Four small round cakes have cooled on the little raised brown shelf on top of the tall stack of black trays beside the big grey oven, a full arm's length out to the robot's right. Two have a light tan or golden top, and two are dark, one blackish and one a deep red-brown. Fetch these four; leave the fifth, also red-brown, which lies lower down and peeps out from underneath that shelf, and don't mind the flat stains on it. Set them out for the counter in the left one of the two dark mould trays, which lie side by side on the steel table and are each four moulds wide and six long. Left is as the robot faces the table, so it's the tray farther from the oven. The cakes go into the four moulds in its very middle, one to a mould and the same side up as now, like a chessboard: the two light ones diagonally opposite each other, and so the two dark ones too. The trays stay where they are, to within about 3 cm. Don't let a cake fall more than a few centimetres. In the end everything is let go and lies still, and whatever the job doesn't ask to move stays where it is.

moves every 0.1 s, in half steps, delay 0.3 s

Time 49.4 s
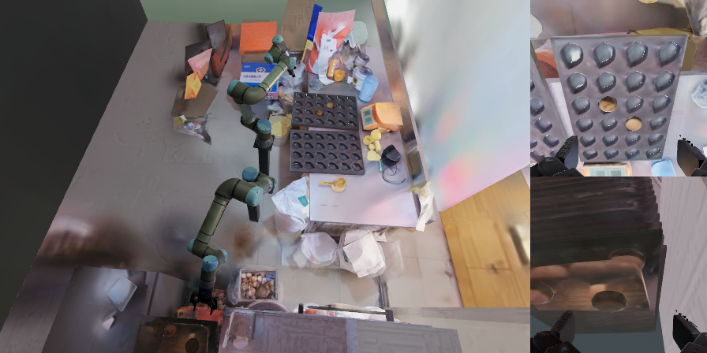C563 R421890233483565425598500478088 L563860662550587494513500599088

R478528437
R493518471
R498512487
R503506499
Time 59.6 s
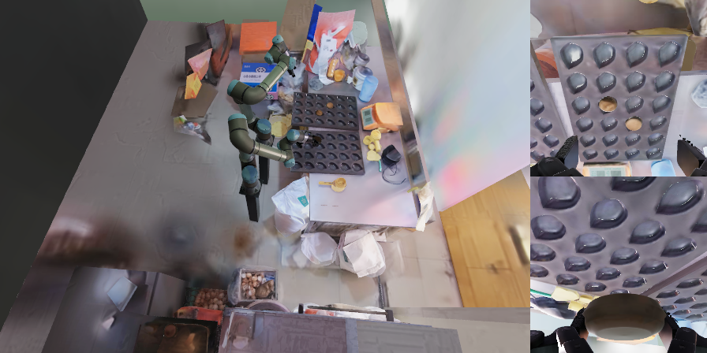C563 R603897531568564536453500588066 L563860662550587494513500599088

R493526664500478500490
R496528663500478500490
R504532660500478500490
R509532661500480500490
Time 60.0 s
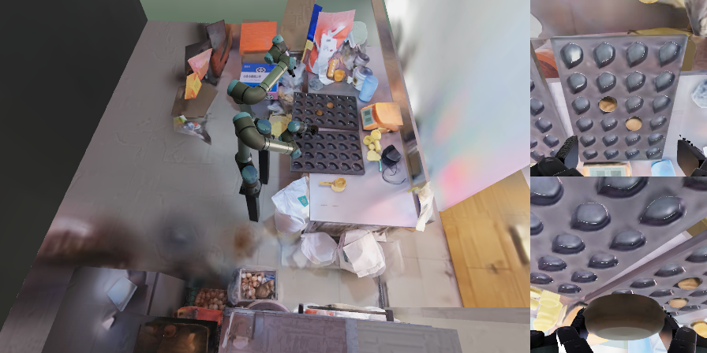C563 R600901560561564547439500579066 L563860662550587494513500599088

R516540660500484500490
R520540660500484500490
R527546657499486502490
R531550655499486502490
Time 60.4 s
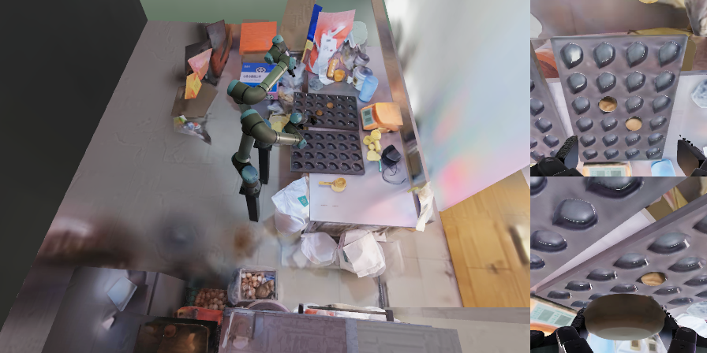C563 R601906589554564554429500571066 L563860662550587494513500599088

R538554649499490502490
R543558648500490500490
R551562643500492500490
R554566642500492500490
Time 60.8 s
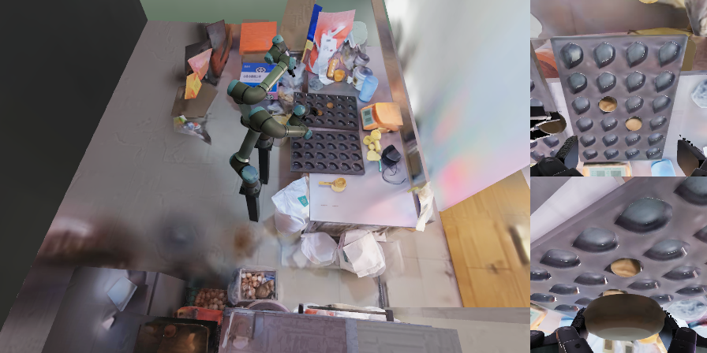C563 R606913617549564559423500564066 L563860662550587494513500599088

R561570637
R565572635499496502490
R563570617
R556564605
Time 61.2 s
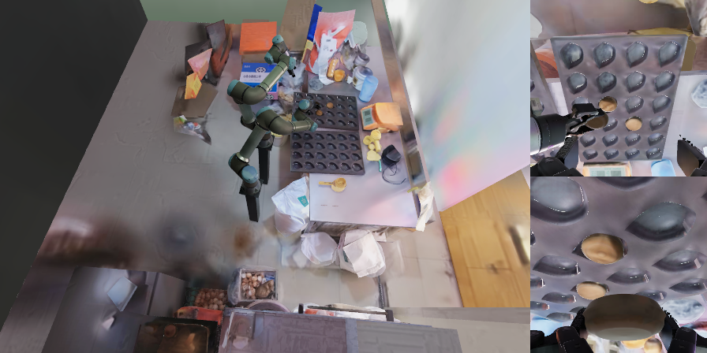C563 R615923643546564561420500560065 L563860662550587494513500599088

R540552575
R531540556
R513524526
R505514512
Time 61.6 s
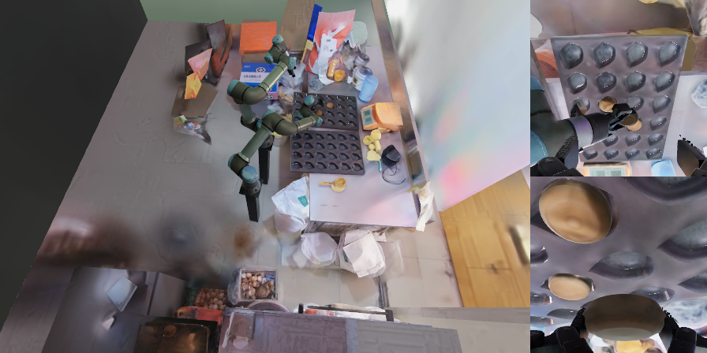C563 R626934664545564562419500559065 L563860662550587494513500599088

R497508501
R497506501
R497506501
R497504501
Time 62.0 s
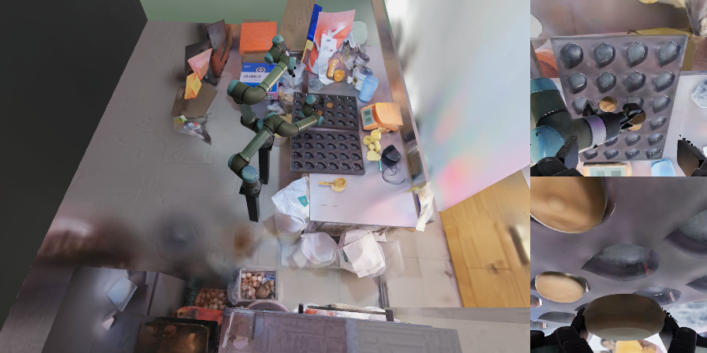C563 R629937669545564562419500559065 L563860662550587494513500599088

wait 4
R503520504
R505538507
R505554507
R504558505
R503548502
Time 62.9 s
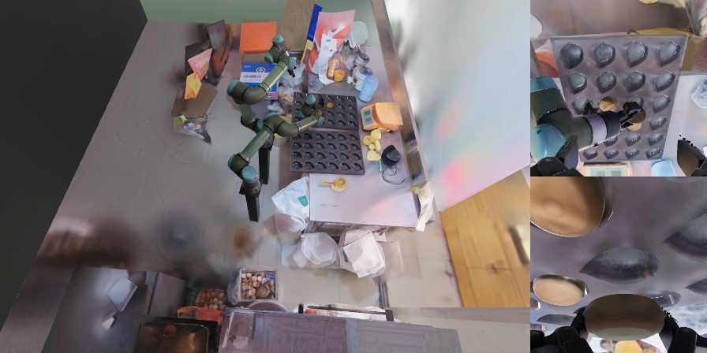C563 R629940669545565562419500559065 L563860662550587494513500599088

R503534502
R502512501
R500504500
R500498500501500498523
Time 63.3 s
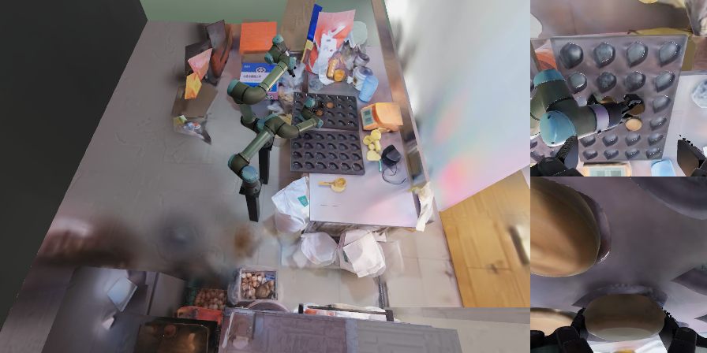C563 R630950670545565562419500559065 L563860662550587494513500599088

R500498500500500500523
R502498501500500500523
R500498500500498500515
hold
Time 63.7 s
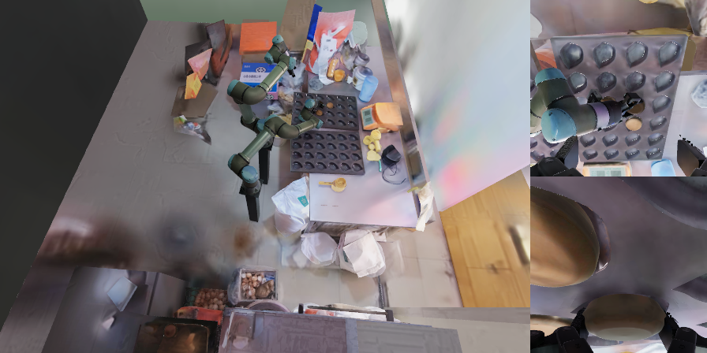C563 R630951670545564562419500559069 L563860662550587494513500599088

hold
R503496499
R503496499
hold
